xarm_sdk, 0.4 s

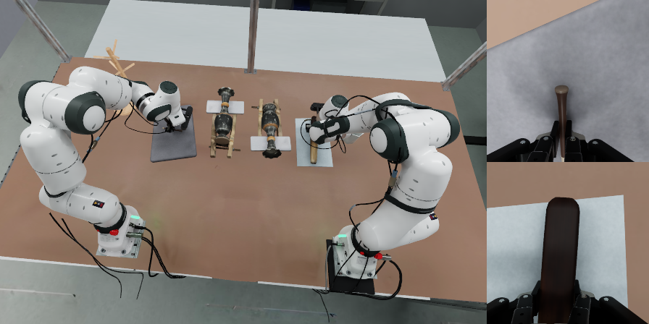R 548 -369 26, 16 0 -99, 1 -100 0, 39. L 497 397 39, 3 20 -98, -99 11 0, 11. Camera -183 -18 1175, 42 2 -91, 8 -100 2
right.set_servo_cartesian([548.2, -368.9, 25.5, 179.7, -9.4, 0.9])
right.set_gripper_position(376)
left.set_servo_cartesian([497.4, 397.1, 38.9, -179.7, 11.9, -96.1])
left.set_gripper_position(105)

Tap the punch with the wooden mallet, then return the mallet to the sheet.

right.set_servo_cartesian([548.1, -369.3, 27.5, 179.8, -9.2, 0.9])
right.set_gripper_position(686)
left.set_servo_cartesian([498.3, 397.6, 39.1, -179.6, 11.7, -96.0])
left.set_gripper_position(379)
